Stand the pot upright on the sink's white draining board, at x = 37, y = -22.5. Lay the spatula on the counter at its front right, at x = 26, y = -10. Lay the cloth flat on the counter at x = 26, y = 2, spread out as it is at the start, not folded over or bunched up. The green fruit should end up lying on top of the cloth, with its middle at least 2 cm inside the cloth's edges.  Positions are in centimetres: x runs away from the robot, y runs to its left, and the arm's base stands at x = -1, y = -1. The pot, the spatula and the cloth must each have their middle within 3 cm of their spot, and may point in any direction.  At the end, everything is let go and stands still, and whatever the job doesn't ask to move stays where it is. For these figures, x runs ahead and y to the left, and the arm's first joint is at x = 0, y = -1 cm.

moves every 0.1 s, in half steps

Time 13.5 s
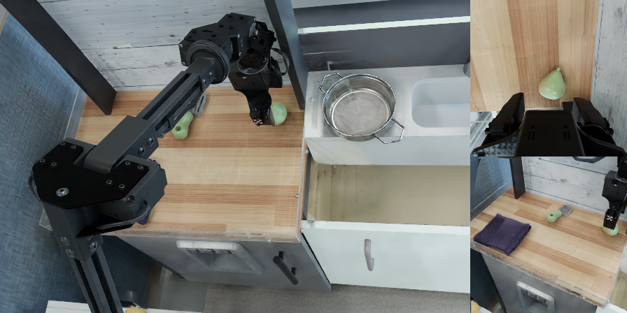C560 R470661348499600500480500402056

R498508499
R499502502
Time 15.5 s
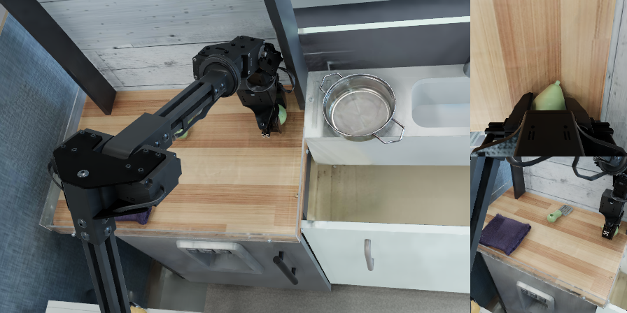C560 R470671348498600500480500402034

R500500500500500500494
R501502498500500500494
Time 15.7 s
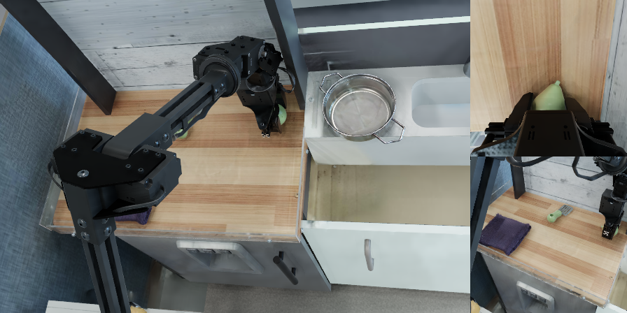C560 R470671348498600500480500402034

R500480500500500500494
R498462499500498500504
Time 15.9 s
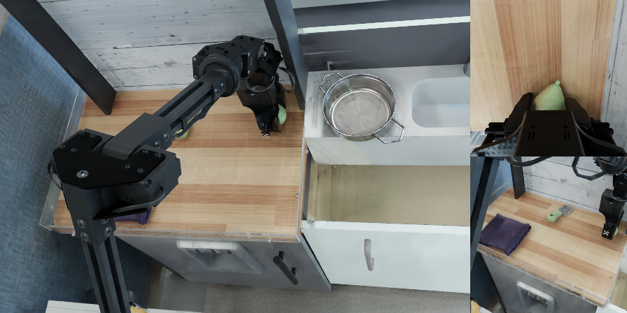C560 R470670348498600499480499402035

R486452497
R475452493
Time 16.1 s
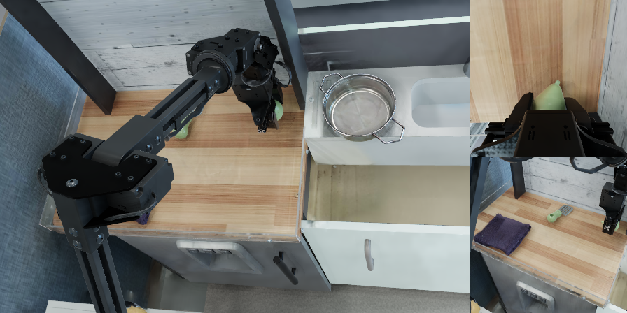C560 R469665348498600500481500402035

R480468497
R489486500
